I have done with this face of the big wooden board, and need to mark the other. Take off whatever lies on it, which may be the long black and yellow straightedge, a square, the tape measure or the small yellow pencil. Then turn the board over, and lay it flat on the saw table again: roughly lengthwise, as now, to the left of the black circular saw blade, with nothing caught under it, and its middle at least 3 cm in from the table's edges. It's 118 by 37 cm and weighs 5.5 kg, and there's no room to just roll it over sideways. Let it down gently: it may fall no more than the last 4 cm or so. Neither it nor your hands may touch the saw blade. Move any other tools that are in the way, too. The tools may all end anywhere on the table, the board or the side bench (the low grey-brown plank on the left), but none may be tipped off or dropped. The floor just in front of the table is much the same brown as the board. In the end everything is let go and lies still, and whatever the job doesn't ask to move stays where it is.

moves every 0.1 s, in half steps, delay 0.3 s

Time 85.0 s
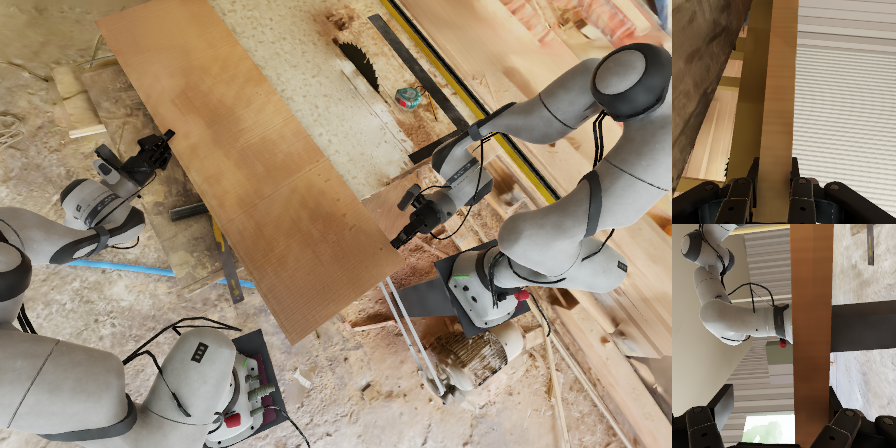C572 R567717297423497436503600491076e655604350 L414732383553505585495400508025e392636255

R496508513 L486520498498498506490
R496508511 L486520498498498506490
R498508512 L487518496498498506490
R499510510 L487516496498498506490
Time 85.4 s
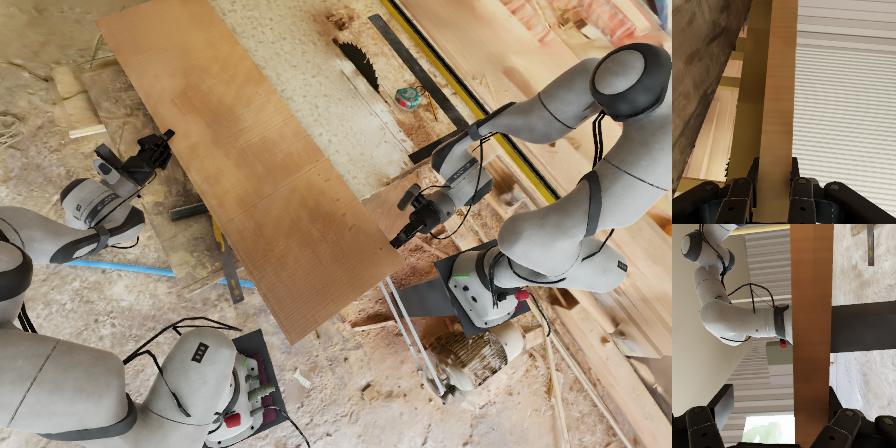C572 R567717297423497436503600491076e655604350 L414733383553505585495400508025e392636255

R500510506 L487516496
R504510501 L487516496
R506508494 L487516496
R507508492 L487516496
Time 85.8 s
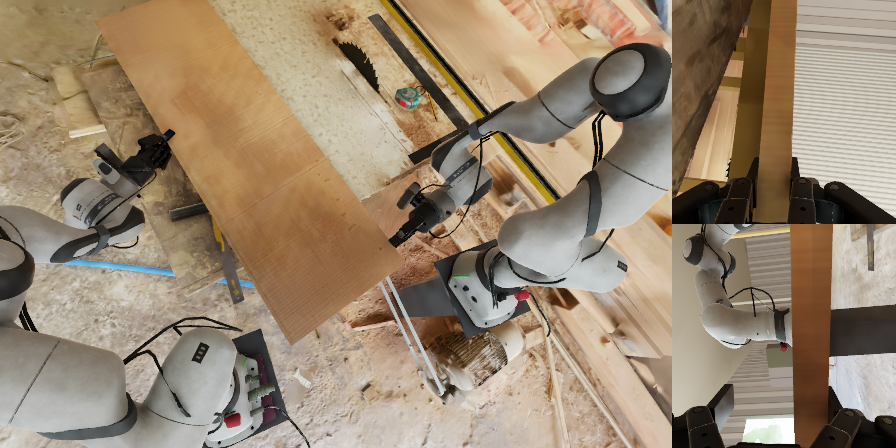C572 R566717299422497437503600491076e654604350 L414733384553505584496400508025e392636255

R507508490 L487514496
R505520491503498499460 L489506496498496506490
R504532493503498499460 L489498496500498506490
R504542495504498501460 L488490498500498508490
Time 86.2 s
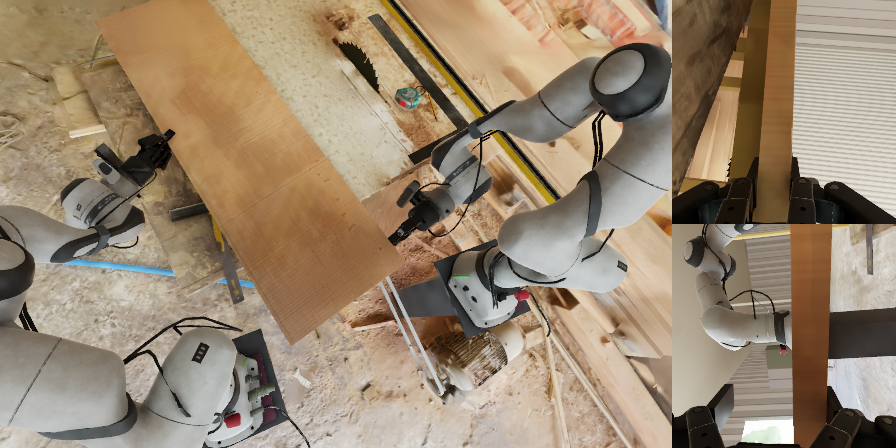C572 R566717300422497438502600492076e655604350 L414733384553505584496400508025e392636255

R501544496503498503460 L488482498501498509490
R499546496505496506460 L488474498501498509490
R499548497505496506460 L488466498503498511490
R499540497503494503467 L487458500501496509490
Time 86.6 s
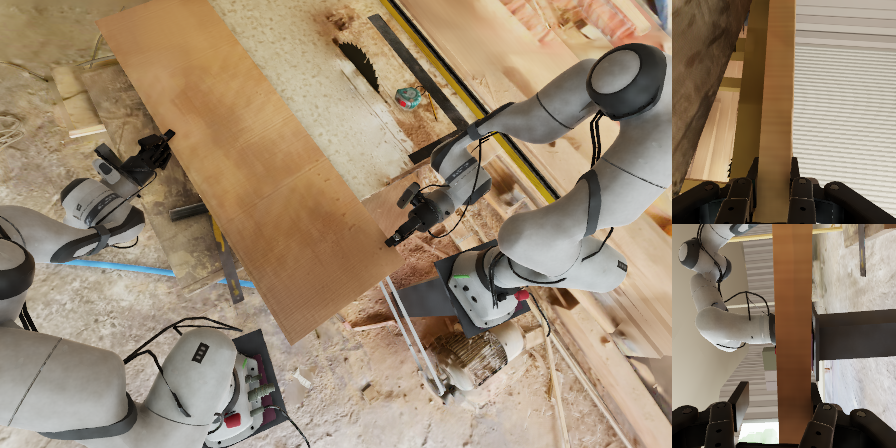C572 R566720300421498439503600493048e655607351 L414733384553505584497400508025e392636255

R498534499504494501475 L487452500501496509490
R493532496504496499475 L485458500502496507490
R490530493505496497475 L482462498503496505490
R483528488505496497490 L478466497
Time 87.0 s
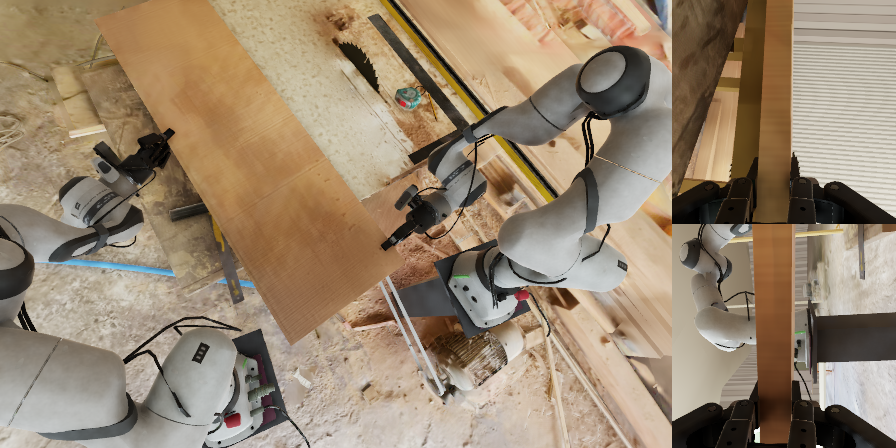C572 R566724300421496439500600493025e656612355 L414732384554506584500400507025e393634256

R476528484505498497490 L474468496502498501490
R469522478 L470468495
R460522473505500497490 L464468495
R455522469506500495490 L462470494503500499490
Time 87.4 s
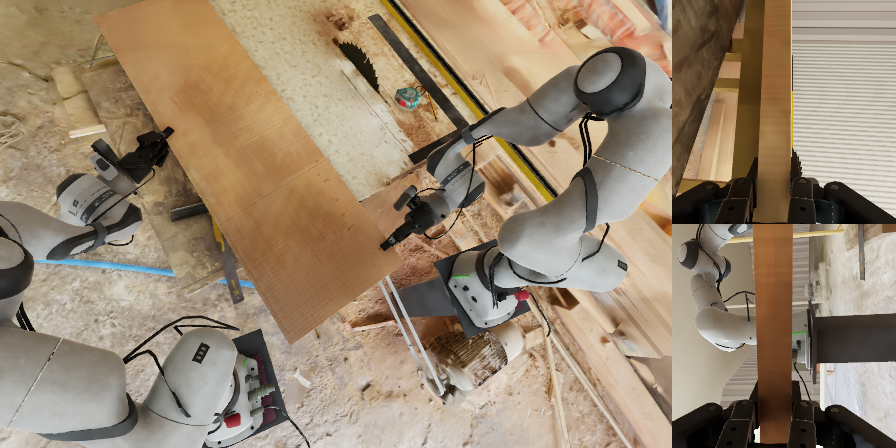C572 R566725300421495439500600493025e657614356 L414731384554507584502400507025e393633256

R452522466506500495490 L460470494
R500500500500500500490 L500500500500500500490
R500500500
R508500502 L504500499
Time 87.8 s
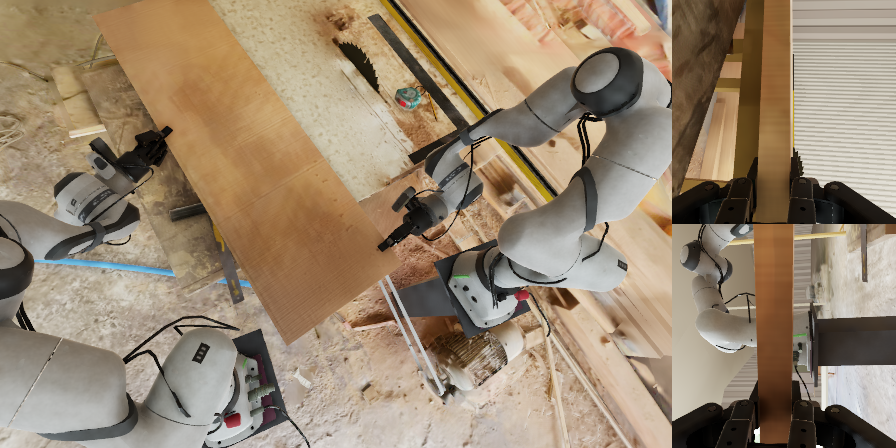C572 R564725299420495440499600493025e656615357 L413731384555508583503400508025e393633256

R508500502 L504500499
R508500502 L504500499
R508500502 L504500499
R508500502 L504500499
R508500502 L504500499
R508500502 L504500499
R508500502 L504500499
R508500502 L504500499
R508500502 L504500499
R508500502 L504500499
R508500502 L504500499
R506500502
R506500502
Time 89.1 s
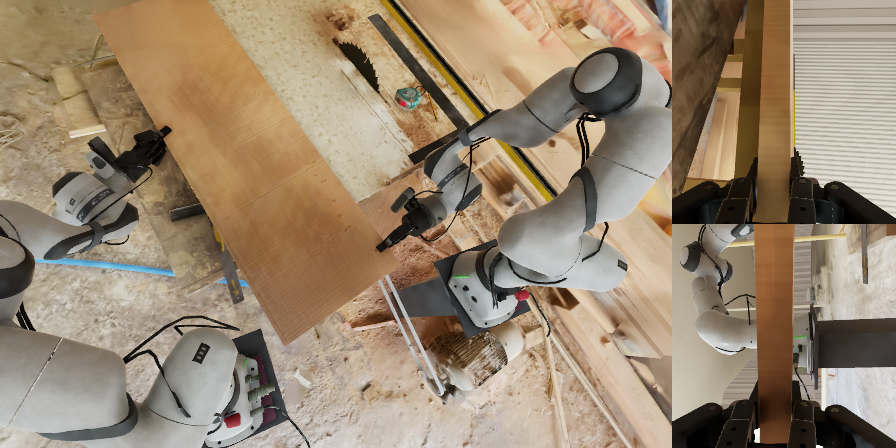C572 R563725299420494441498600493025e656616357 L412731384555509583503400508025e394633256

R504500501
R504500501
R504502501500500500540 L503492499
R504504501500500500540 L503486499
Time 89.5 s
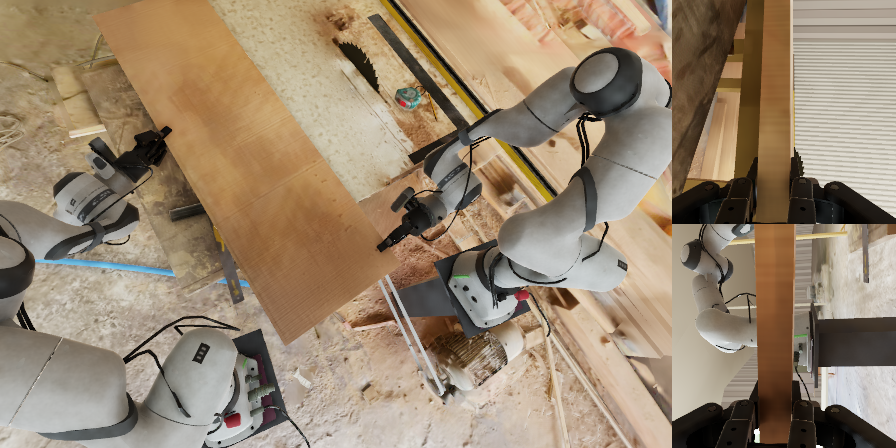C572 R563724299420494440498600493025e656616357 L412731384555508583503400508025e393633256

R504504501498500499540 L503484499
R497502501498502499540 L502478501
R492498498498502499540 L502472501
R489496496498502499535 L502472501
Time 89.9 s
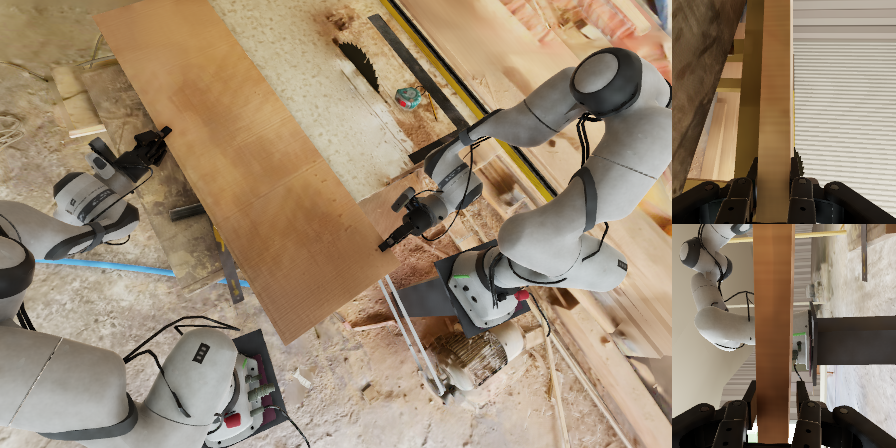C572 R564725299421495439498600494039e657616357 L412731384555508583503400508025e393633256

R489496495498500499526 L502472501
R489496495498500499517 L502472501
R489496495498500499508 L502472501
R489496495 L502472501
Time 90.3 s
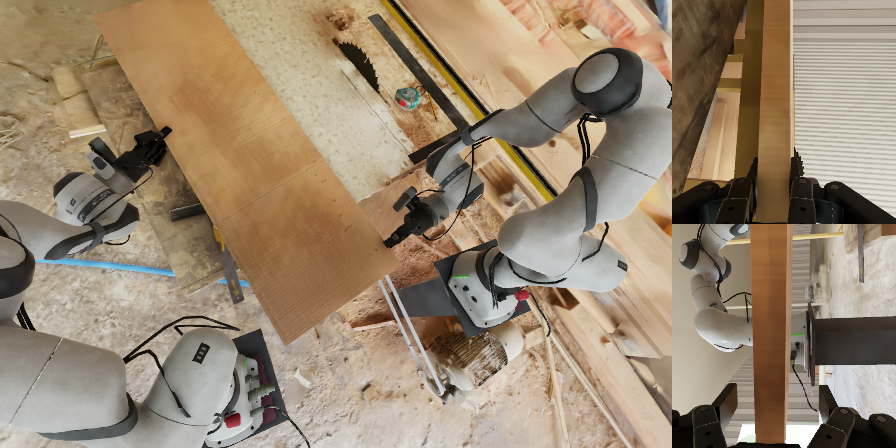C572 R565726300420495440499600494075e657616357 L412731384555508583503400508025e393633256

R489496496 L502472501
R490498497 L502472501
R492500498 L502472501
R496502499 L502472501
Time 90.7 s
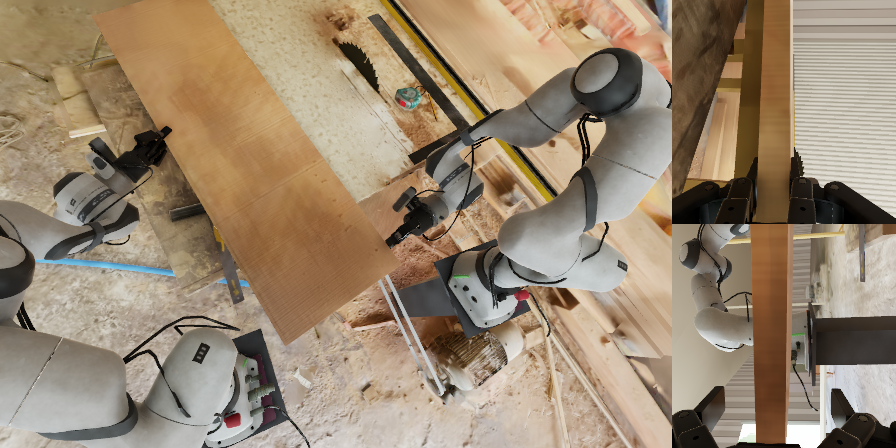C572 R565725300420495440498600493088e657616357 L412731384555508583503400508025e393633256

L502472501
L502472501
L502472501
L502472501
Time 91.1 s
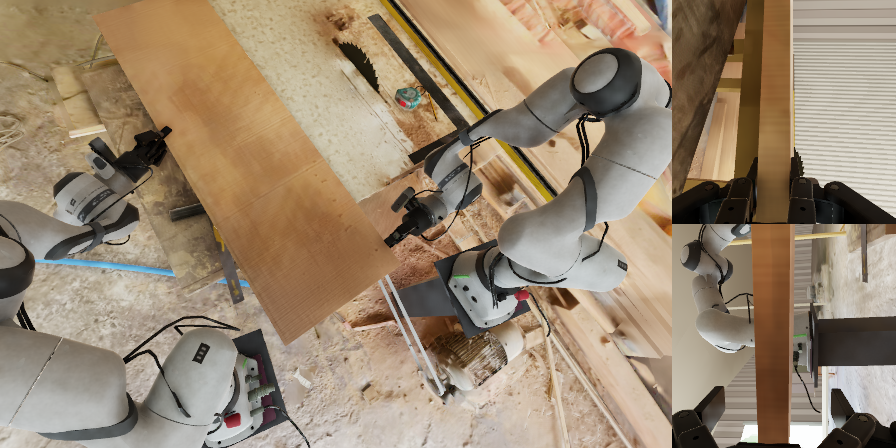C572 R564725299420494440498600492088e657616357 L412731384555508583503400508025e393633256

L502472501
L502472501
R507502504 L502468501501500498490
R514502509 L502464501504500495490
R526502518 L504460501504500493490
R536502526 L504454501505500491490
R549502536 L504450501508500488490
R556498543 L504446501509500486490
R559492546499500504488 L504442501510500487490
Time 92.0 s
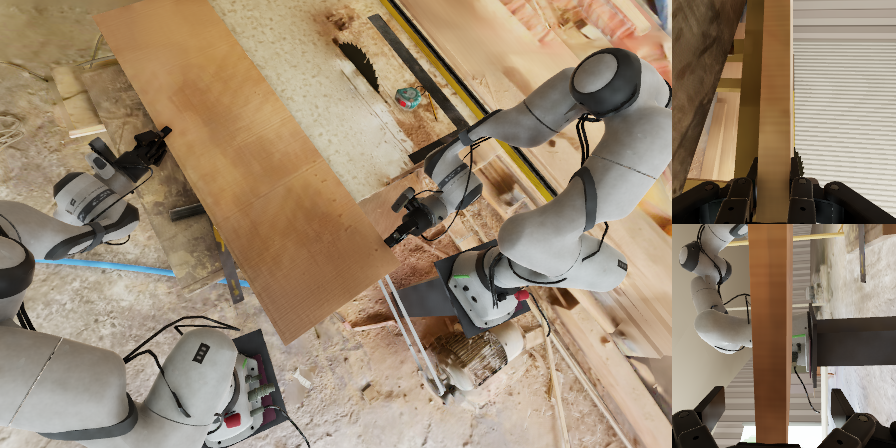C572 R564726300420495440499600493088e657616357 L412731384555508583503400508025e393633256

R558488543499500504488 L503438503511500485490
R560480544499498502491 L503432503509500486490
R562474542 L503428503508500488490
R562450542503494490500 L505420504507500492490
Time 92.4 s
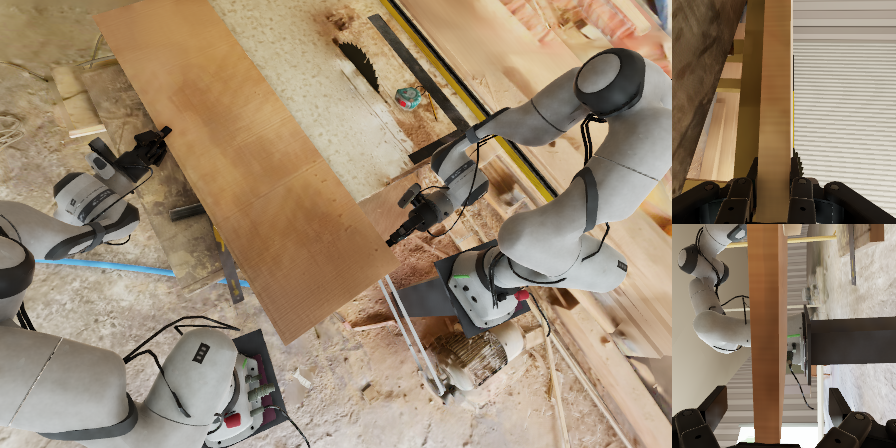C572 R570728304420497441500600494080e659615356 L412731385555508583503400508025e393633256

R564430543508492482500 L505414504506500494490
R551436531507492483500 L505414504506502494490
R547420519511490478500 L506404506503502497490
R539408508513488473500 L506396506502502501490
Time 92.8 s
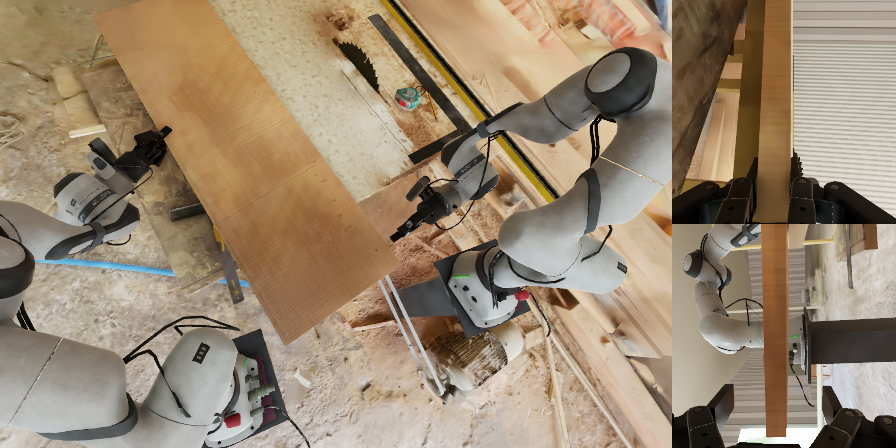C572 R576725311419498441502600494076e661610352 L412731385554508584502400508025e393633256

R532422499511490478500 L506398506
R528414498513490473500 L508390507499502502490
R523408499513492471500 L508386507499502504490
R519422500512496476500 L508392507
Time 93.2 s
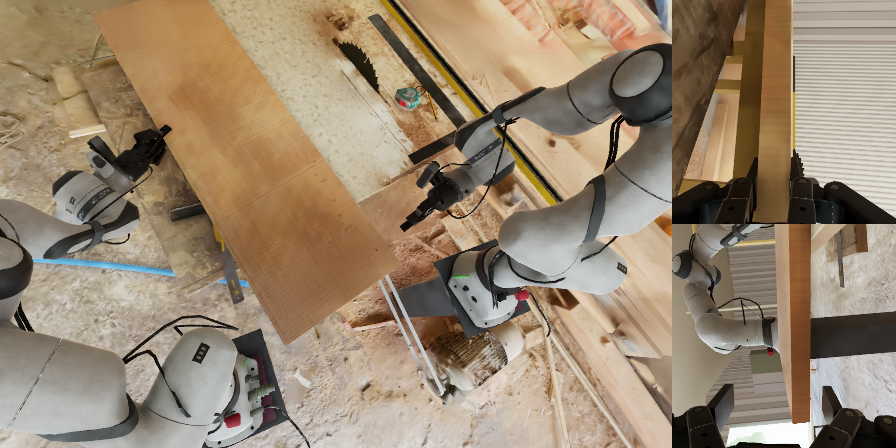C572 R580717315421508439511599498076e656594339 L412729385554510584504400509025e394631256

R519416500515494473500 L510384507497502503490
R517408499516494469500 L512376510496504507490
R513396500517494466500 L515364513493504510490
R511390499521492460500 L519354514490504513490
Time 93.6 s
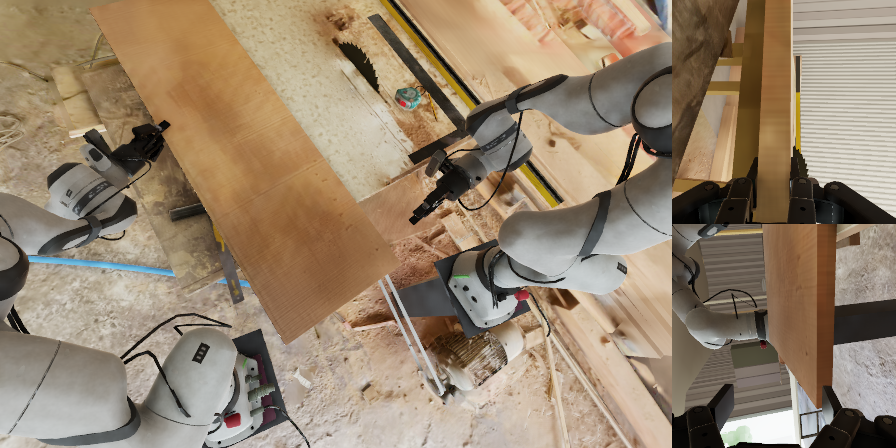C572 R582706316426520436522597504076e646580319 L413724385554515583509401512025e396624255

R511390497523492459500 L524348518488504517490
R510392495524492457500 L527344521486502519490
R510392495523494459500 L532342525485502522490
R511390499523494459500e456556306 L538340526482502524490
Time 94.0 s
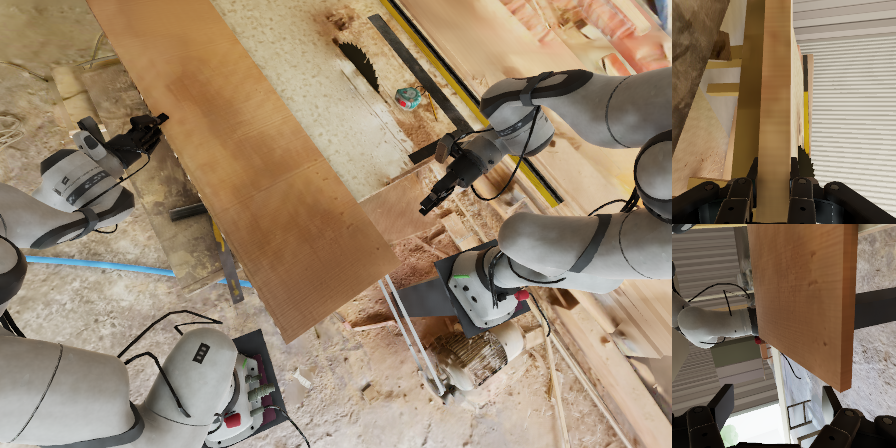C572 R583692318432532434535593510076e634574293 L414717387553523582516403517025e401615255

R513418500518496470500e477544367 L531366520486502517490
R516416501515494471500 L535370523486504519490
R520410502513494471500 L540372525483504520490
R519396506513492466500 L547370531480504523490
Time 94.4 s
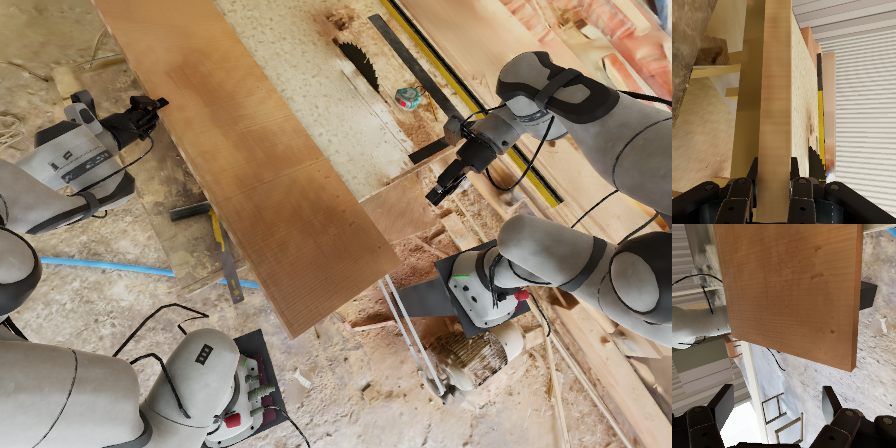C572 R583677318442551436551584520076e624578264 L417704390549537579529408525025e411603255

R518386510516492463500 L554366536478502529490
R518382510516492461500 L560368542478502531490
R518382508516492461500 L565374546478502531490
R517382507516492461500 L569382547478500531490
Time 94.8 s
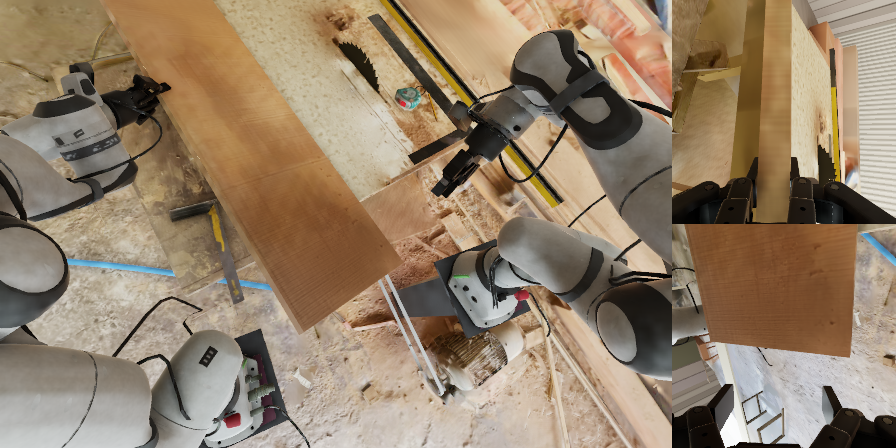C572 R583666318451563439561574528076e622584250 L421693393546549574539414532025e422594255

R515382507514492461500 L572390550479500533490
R503386505514492461500e509494505 L576398553479500533490
R493388502514492461500e508488515 L579406556479500533490
R476400497513492460500 L581416557479500533490
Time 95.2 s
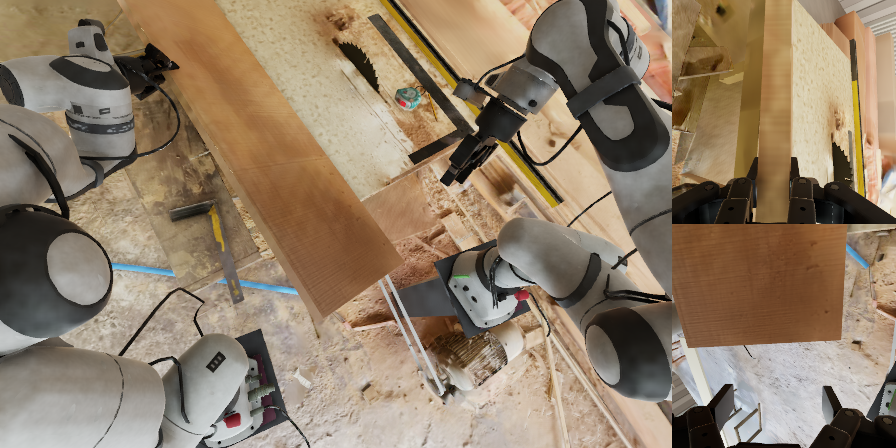C572 R583650319466575444571560537076e622587244 L429680399538564567553426541025e434588256

R463410491513492460500 L581426557480500531490
R474436496508494469500 L560448542487500523490
R466452496508494469500 L562456542487500523490
R456460493506496468500 L565460547484500524490
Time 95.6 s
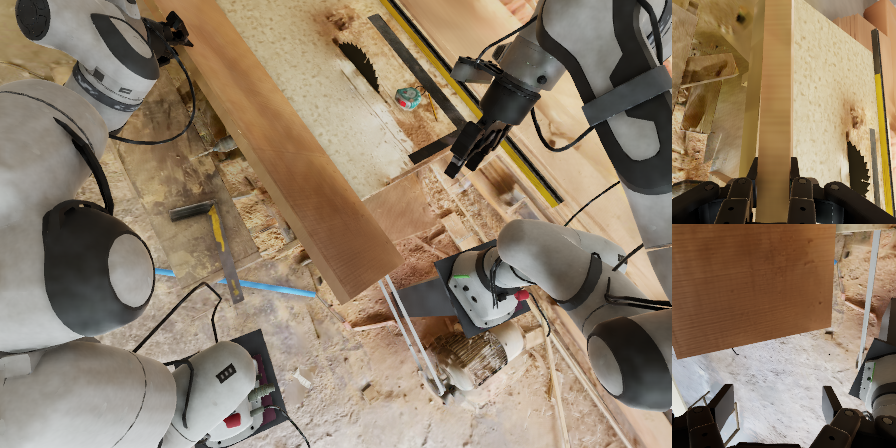C572 R579636317481585450578544544076e622588242 L439669406527576559565440548025e443586258

R468468496504496474500 L556468543487500521490
R458474493505496472500 L561472546485500522490
R450480491508496469500 L564476549484500524490
R463482497504496474500 L556482543487500521490
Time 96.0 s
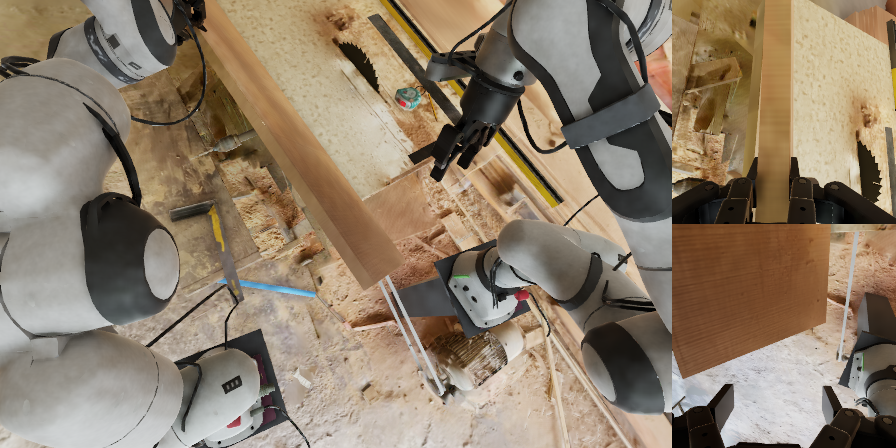C572 R570631314494589455582530549076e621589242 L447663412518583553571452551025e448587262

R457486497506496473500e482480543 L556486543487500521490
R451488497510496469500 L554490542487500521490
R461486505508498475500 L546496535489500515490
R451488503508496473500 L540500531491500514490
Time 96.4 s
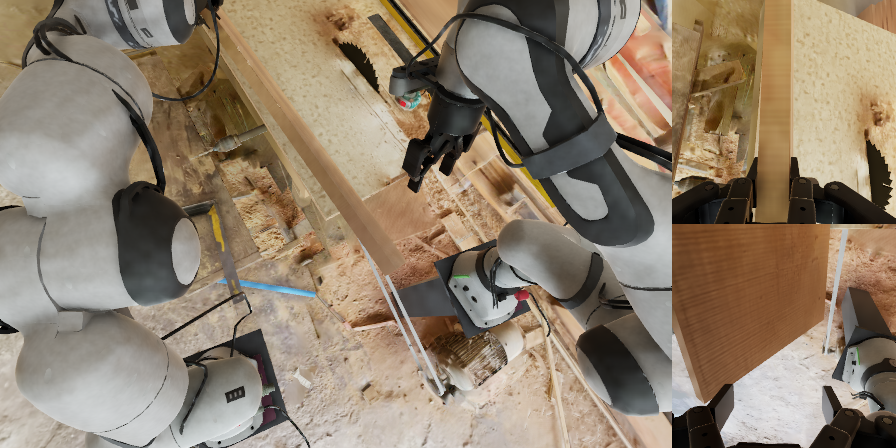C572 R561631309506591459583518552076e618589244 L454659417510588547576462554025e452590267

R448488507510496474500 L535504528492498512490
R457486512509496478500 L528506523495498511490
R458484512508496480500 L519510519495498509490
R464480514508498482500 L511512512498498508490
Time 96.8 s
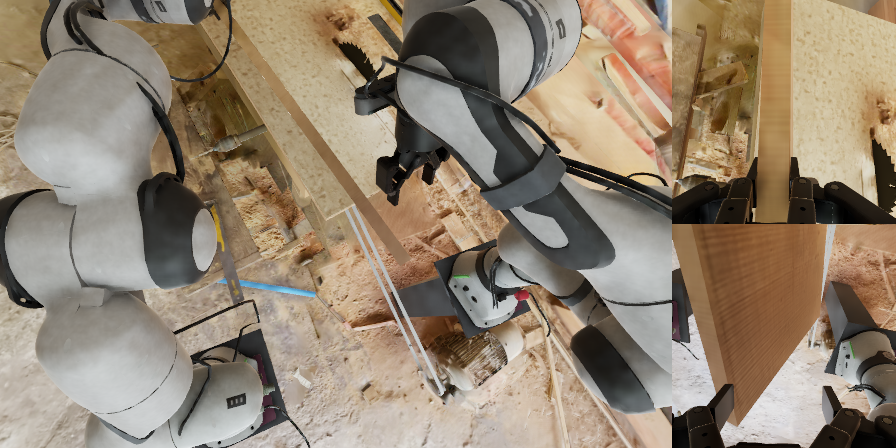C572 R553633304519591464584505555076e615588246 L459656421505590543578470555025e455594272

R466476515505498483500 L506514508498498506490
R472474514505498485500 L504516508498498506490
R484470518504500489500 L504516508498498506490
R490468518503500490500 L501516504498498506490
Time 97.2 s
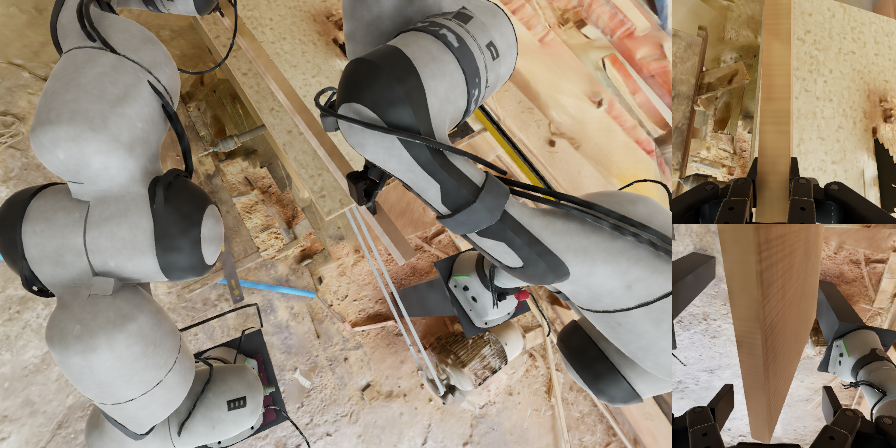C572 R545636302528591469582494557076e611588249 L461656422503591541579472555025e456596274

R495466517501500490500 L499516504498498506490
R495468517501500490500 L497518503498498506490
R495470517501500490500 L496518501498498506490
R495470517503500490500 L494518500498498506490
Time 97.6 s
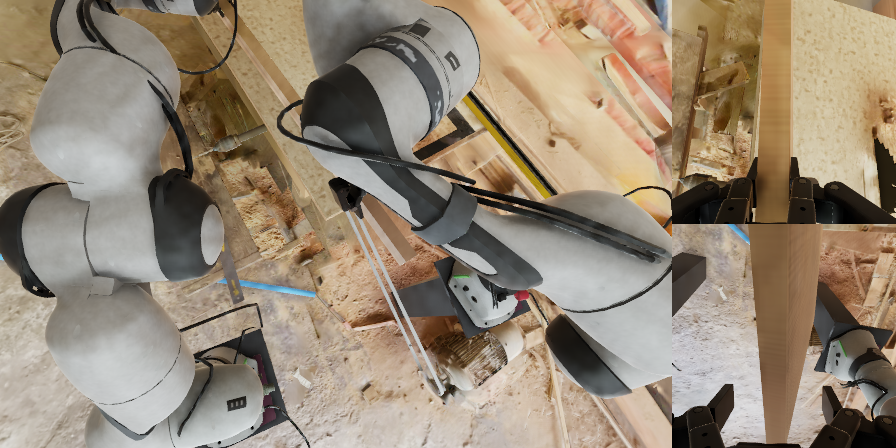C572 R541637301533590471581488557076e607589252 L461656422503591541579472555025e456596274

R495468517502500492500 L492520500498498506490
R500466519502500494500 L492520500498498506490
R506464521 L492520500498498506490
R510464522 L492520500498498506490
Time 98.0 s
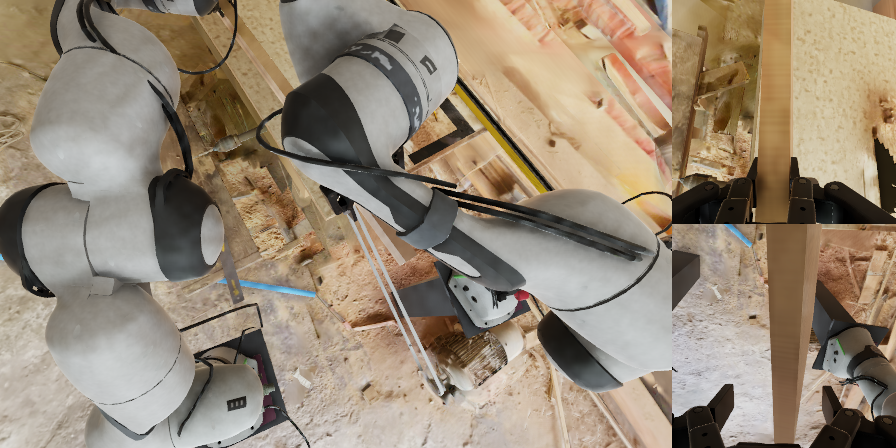C572 R538638300537589472580485557076e605589253 L461656422503591541579472555025e456596274

R510464522 L492520500498498506490
R510466522 L492520500498498506490
R512466523 L492520500498498506490
R509472519 L492520500498498506490
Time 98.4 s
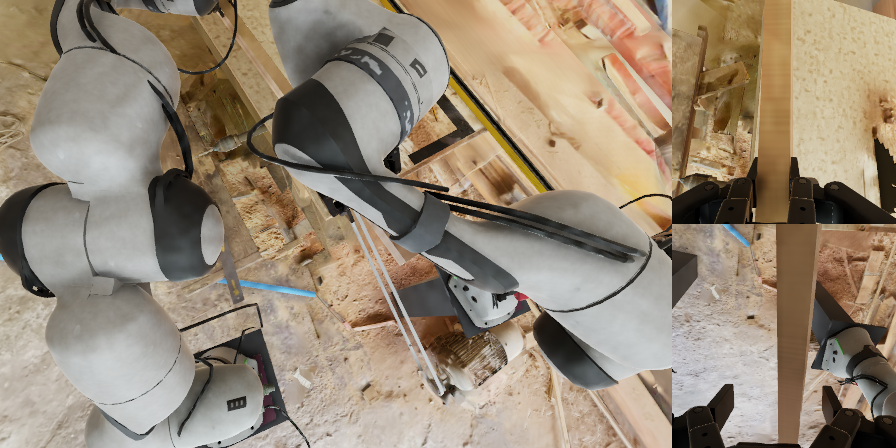C572 R537638299538589473580484558076e604590254 L461656422503591541579472555025e456596274

R505480512 L492520500498498506490
R501490504 L492520500498498506490
L492520500498498506490
R499502496 L492520500498498506490
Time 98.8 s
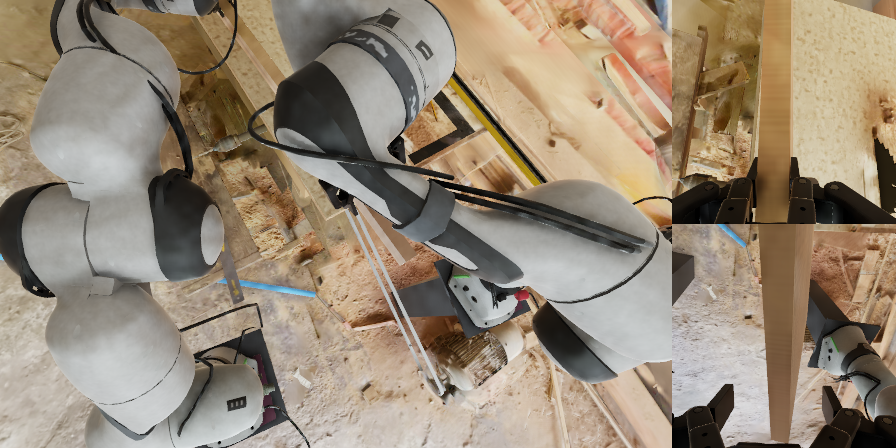C572 R538634302538588473580483557076e603589256 L461656422503591541579472555025e456596274

R501506496 L492520500498498506490
R501506498 L492520500498498506490
R502504501 L492520500498498506490
R502504501 L492520500498498506490
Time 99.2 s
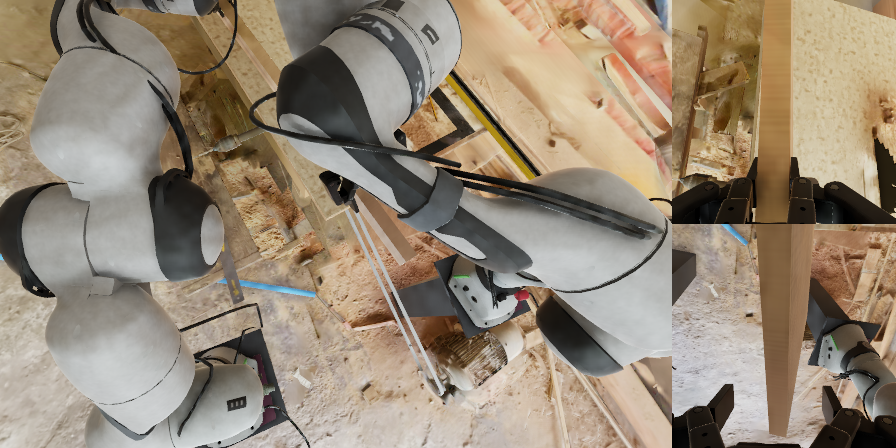C572 R538633302538588472580483557076e604588258 L461656422503591541579472555025e456596274

L492520500498498506490
L492520500498498506490
L492520500498498506490
L492520500498498506490
L492520500498498506490
L492520500498498506490
L492520500498498506490
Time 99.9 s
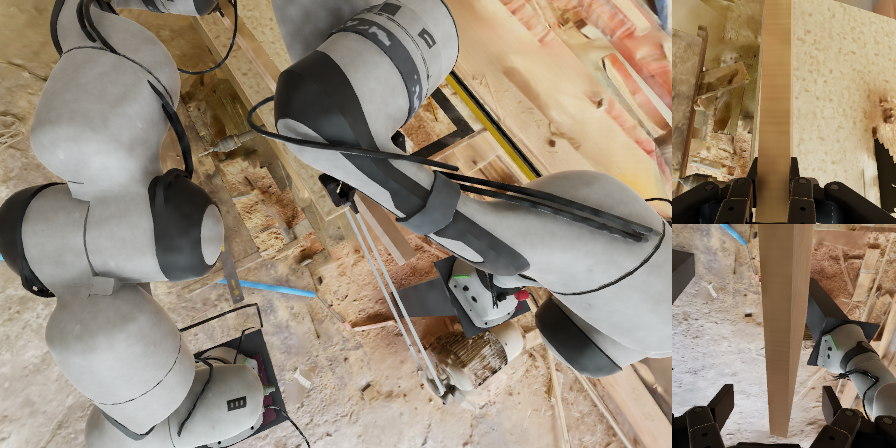C572 R538633302539588473580483557076e604588258 L461656422503591541579472555025e456596274

L492520500498498506490
L492520500498498506490
L492520500498498506490
L492520500498498506490
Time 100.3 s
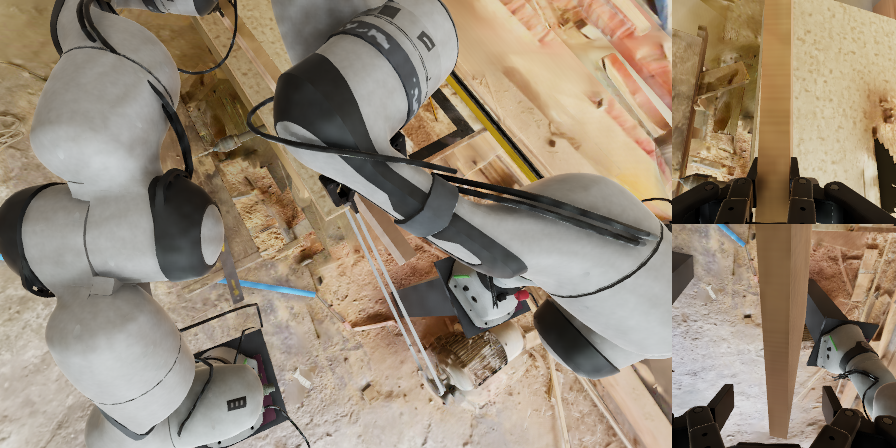C572 R539633302539588473580482557076e603588257 L461656422503591541579472555025e456596274

L492520500498498506490
L492520500498498506490
R506522502498500499500 L492520500498498506490
R514542502496502499500 L492520500498498506490
R512540502 L492520500498498506490
R513546500496500499500 L492520500498498506490
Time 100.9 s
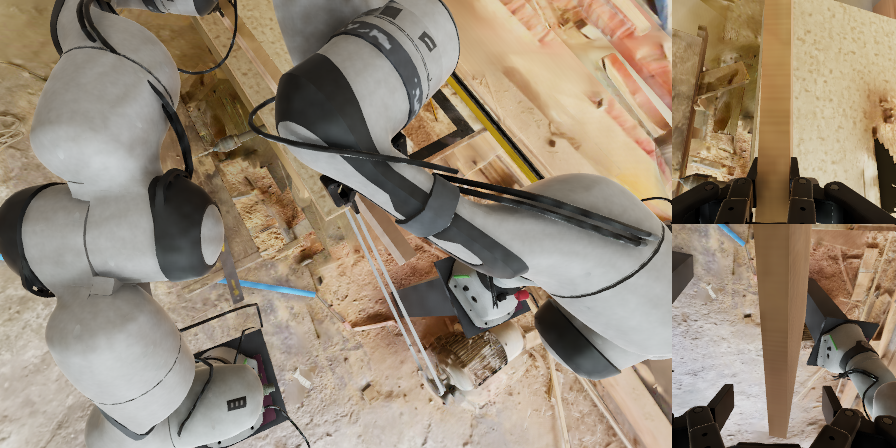C572 R539633302539588473580482557076e604588257 L461656422503591541579472555025e456596274

R511546497 L492520500498498506490
R510546495498500499500 L492520500498498506490
R506536495 L492520500498498506490
R504532495 L492520500498498506490
